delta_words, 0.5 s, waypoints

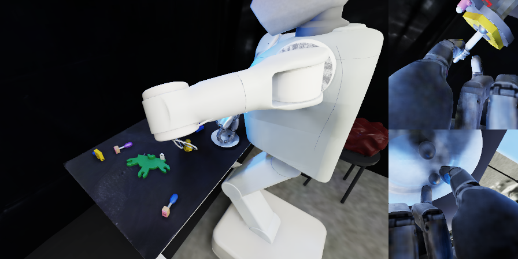R 157 602 680, 3 97 -26, 99 0 15, 24, tips -46 -78 200, -44 -111 200, -26 -75 100, -5 -78 93, 13 -85 83. L -40 429 828, 36 49 79, -91 -2 42, 19, tips -42 81 194, -41 108 194, -25 77 99, -4 79 94, 15 84 84. Camera 622, 0 62 79, 100 0 0

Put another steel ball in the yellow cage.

R left 1 up 12 away 1 tipaway 0 close 24t503494497i503508497m500500500l500500500 L right 0 tipaway 0 open 2t500500500i500500500
